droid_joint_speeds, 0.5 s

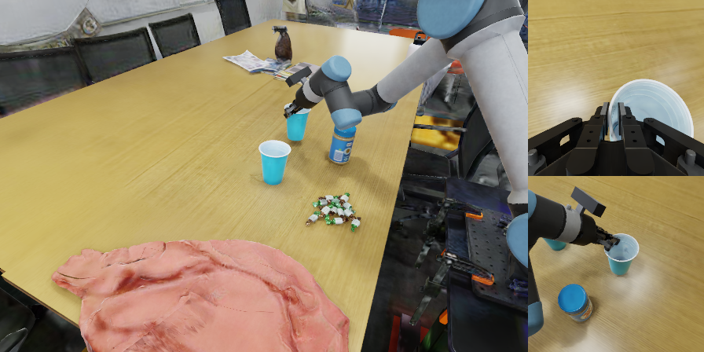R joints -206 -43 95 -183 -87 -18, 777 -209 134, 62 -24 -75, -17 -97 17, 11. Camera 258 705 628, 45 -67 -59, -81 -58 4

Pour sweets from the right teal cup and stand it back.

[0.00, 0.06, -0.01, -0.05, 0.00, 0.00, 1.00]
